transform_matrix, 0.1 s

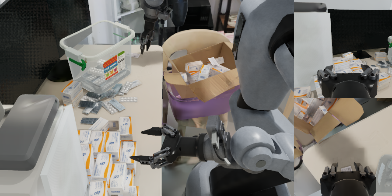R 438 -465 41, 16 6 -98, 44 89 13, 54. L 416 335 238, 92 -26 -29, -27 -96 1, 90. Camera 365 849 847, 4 -76 -65, -100 -4 0
right matrix: -0.882 0.441 0.164 0.438 0.456 0.888 0.062 -0.465 -0.118 0.130 -0.985 0.041; gripper: 0.054
left matrix: 0.285 -0.267 0.921 0.416 -0.070 -0.964 -0.258 0.335 0.956 0.009 -0.294 0.238; gripper: 0.090

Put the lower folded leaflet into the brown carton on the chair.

right matrix: -0.929 0.331 0.167 0.473 0.336 0.942 0.004 -0.471 -0.156 0.059 -0.986 0.041
